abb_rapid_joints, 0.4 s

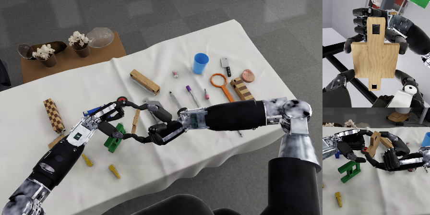R joints -73 -55 82 -100 135 34 -15, 364 -38 201, 46 84 29, -76 54 -36, 70, tips 29 -8 146, 18 84 142, 2 26 75, -14 30 76, -32 34 79. L joints -73 29 -74 -55 59 -34 -27, 392 -28 166, -59 -81 1, 77 -55 33, 80, tips -16 -4 142, -7 97 136, 6 33 70, 22 35 69, 39 39 69. Camera 125 -7 764, 41 -18 -89, -39 -92 1
T_ROB_R: MoveAbsJ [-73.3,-54.6,81.7,-100.1,135.2,34.5,-15.1], vmax, fine, tool0;
T_ROB_R: g_MoveTo 70.2;
T_ROB_R: Set_thumb [29.0,-7.6,145.8];
T_ROB_R: Set_index [17.8,84.1,142.3];
T_ROB_R: Set_middle [1.8,26.4,74.6];
T_ROB_R: Set_ring [-14.4,29.7,76.1];
T_ROB_R: Set_little [-31.7,33.5,78.7];
T_ROB_L: MoveAbsJ [-73.1,28.6,-74.3,-54.6,59.0,-34.1,-27.3], vmax, fine, tool0;
T_ROB_L: g_MoveTo 79.7;
T_ROB_L: Set_thumb [-16.4,-3.8,142.0];
T_ROB_L: Set_index [-7.1,97.3,136.4];
T_ROB_L: Set_middle [5.7,33.0,69.5];
T_ROB_L: Set_ring [22.1,34.6,68.6];
T_ROB_L: Set_little [38.7,38.8,69.5];

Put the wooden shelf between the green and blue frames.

T_ROB_R: g_MoveTo 25.1;
T_ROB_R: Set_thumb [29.0,-8.0,145.8];
T_ROB_R: Set_index [17.8,84.1,142.2];
T_ROB_L: MoveAbsJ [-72.7,27.9,-74.5,-54.6,58.2,-34.3,-26.4], vmax, fine, tool0;
T_ROB_L: g_MoveTo 87.0;
T_ROB_L: Set_index [-7.0,96.5,136.6];
